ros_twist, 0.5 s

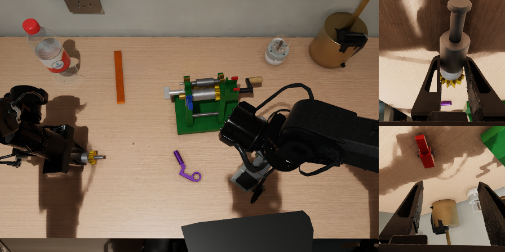R 274 -134 113, 38 -21 -90, 70 70 14, 58. L 311 294 22, -3 -30 -95, 100 -10 0, 25. Camera 100 56 683, 37 -4 -93, -12 -99 0

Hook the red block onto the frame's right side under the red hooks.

right_twist: {linear: {x: -0.032, y: -0.023, z: -0.057}, angular: {x: -0.22, y: -0.03, z: 0.12}}
right_gripper: {position: 0.059}
left_twist: {linear: {x: 0.000, y: 0.000, z: 0.000}, angular: {x: 0.00, y: 0.00, z: 0.00}}
left_gripper: {position: 0.000}
